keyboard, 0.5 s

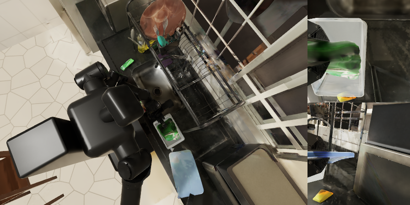R 226 1059 -324, 39 22 89, 9 96 -28, 11. L 73 1195 118, 30 88 -36, 46 -46 -76, 39. Camera 1310, 0 97 24, 100 0 0

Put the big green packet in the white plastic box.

R> x11 L> d4 f40 s5 k1 j2 x39
